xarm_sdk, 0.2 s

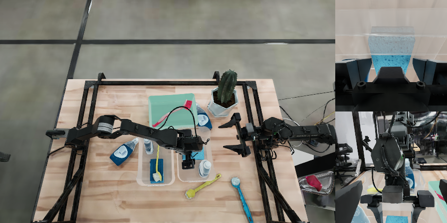R -23 -215 211, -11 99 4, 99 12 -4, 80. L -47 -105 34, 1 -47 -88, 100 2 0, 72. Camera -297 13 1043, 42 0 -91, 0 -100 0
right.set_servo_cartesian([-23.4, -214.8, 210.7, -47.9, -87.0, -35.5])
right.set_gripper_position(849)
left.set_servo_cartesian([-47.1, -104.8, 33.9, -179.7, 28.0, 91.3])
left.set_gripper_position(763)

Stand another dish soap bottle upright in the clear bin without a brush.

right.set_servo_cartesian([-23.4, -214.8, 210.5, -47.9, -87.0, -35.4])
right.set_gripper_position(850)
left.set_servo_cartesian([-47.1, -104.9, 34.0, -179.7, 28.1, 91.3])
left.set_gripper_position(770)
